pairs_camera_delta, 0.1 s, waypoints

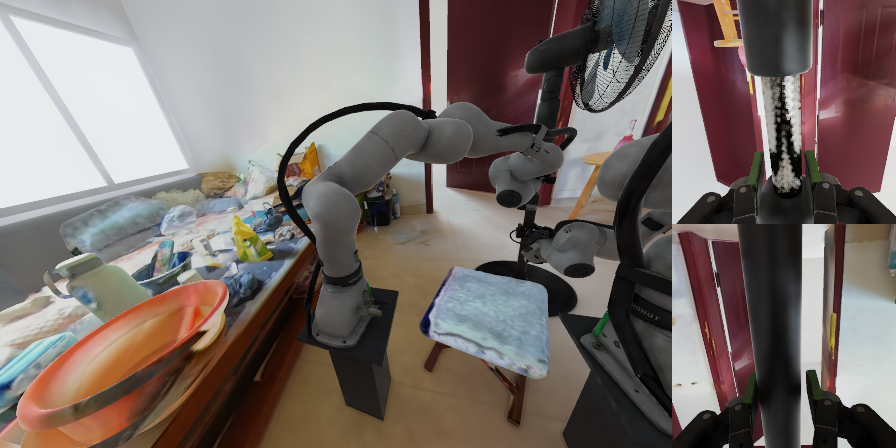R 886 9 949, 31 -42 85, -93 4 36, 46. L 849 -209 863, 78 -36 51, -60 -21 78, 40. Camera 883, -20 -90 -39

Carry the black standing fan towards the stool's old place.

R: position x=+1 y=-3 z=-4 rotation rx=+0.0 ry=+0.0 rz=-0.6 grip=-39 | L: position x=-1 y=-7 z=+1 rotation rx=-0.5 ry=-0.1 rz=+0.5 grip=+1
